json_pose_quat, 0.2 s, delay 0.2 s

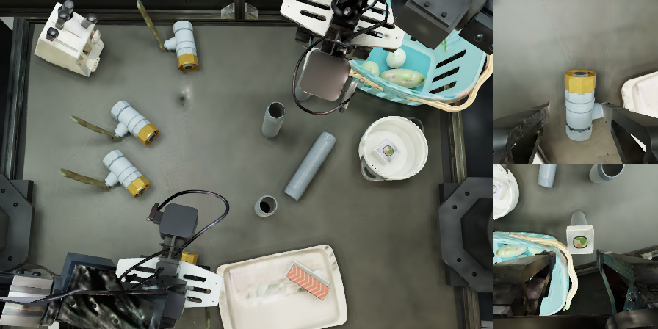R 270 -133 200, 1 -1 -100, 30 95 0, 44. L -69 100 61, 7 0 -100, -16 -99 -1, 54. Camera 15 -5 734, 15 -2 -99, 1 -100 2
{"right": {"position": [0.270, -0.133, 0.200], "rotation": [0.004, 0.153, 0.988, -0.002], "gripper": 0.044}, "left": {"position": [-0.069, 0.100, 0.061], "rotation": [0.004, -0.996, 0.079, -0.036], "gripper": 0.054}}

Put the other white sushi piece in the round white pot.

{"right": {"position": [0.272, -0.128, 0.194], "rotation": [0.005, 0.138, 0.990, 0.003]}, "left": {"gripper": 0.053}}
